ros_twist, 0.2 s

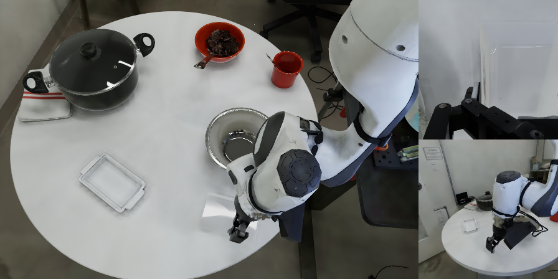R 483 268 42, 20 -4 -98, 18 98 0, 89. Camera 539 467 814, 3 -46 -89, -100 -7 1

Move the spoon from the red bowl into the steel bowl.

twist: {linear: {x: 0.007, y: -0.016, z: 0.175}, angular: {x: 0.00, y: 0.00, z: -0.03}}
gripper: {position: 0.085}
